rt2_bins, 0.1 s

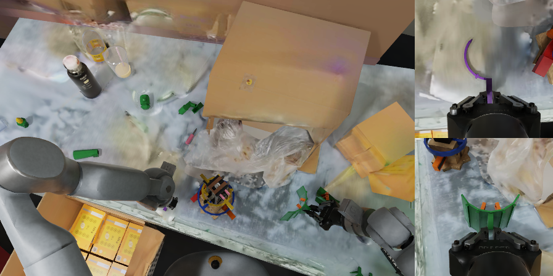R 284 -291 75, 29 42 -86, 82 -58 0, 9. L 329 171 11, -1 0 -100, -40 -92 0, 10. Camera 151 36 1158, 34 -1 -94, -4 -100 0

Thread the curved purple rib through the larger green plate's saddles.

0 127 127 136 128 128 128 255 128 128 128 128 128 128 255
